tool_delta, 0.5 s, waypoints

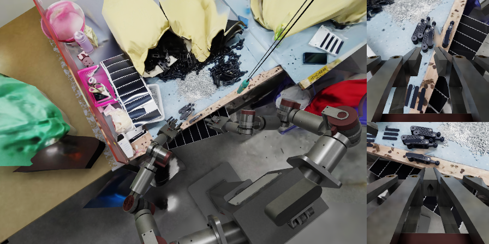R 142 1324 377, -43 82 38, 66 0 75, 0. L -32 1325 362, 34 74 57, 82 6 -57, 22. Camera 1406, 0 96 27, 100 0 0

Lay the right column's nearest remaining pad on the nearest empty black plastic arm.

done
